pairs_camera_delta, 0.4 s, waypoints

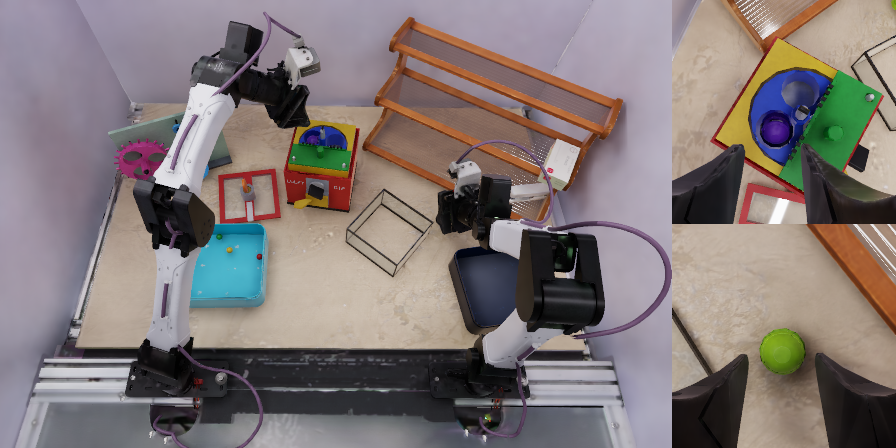R 274 -23 1071, -27 -30 92, 94 -28 19, 51. L -71 -239 944, 75 1 67, 37 83 -43, 43. Camera 963, 2 -48 -88

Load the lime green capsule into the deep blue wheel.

R: position x=-1 y=-4 z=+7 rotation rx=+1.4 ry=+0.0 rz=+0.0 grip=+1 | L: position x=-7 y=+0 z=-6 rotation rx=-0.6 ry=+0.4 rz=+0.5 grip=-1
